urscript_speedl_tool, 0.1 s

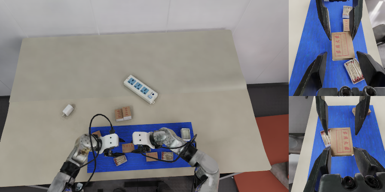R -39 945 223, -76 64 -9, -11 1 99, 36. L -82 940 218, 78 62 4, 6 -1 -100, 49. Camera 1020, 1 90 44, 100 -1 0

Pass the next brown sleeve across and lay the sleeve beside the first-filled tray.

speedl(in_tool([0.000, 0.000, 0.000, 0.00, 0.00, 0.00]), a=5) # right
rq_move(144) # right
speedl(in_tool([-0.037, -0.001, -0.159, 0.07, 0.00, -0.04]), a=5) # left
rq_move(100) # left
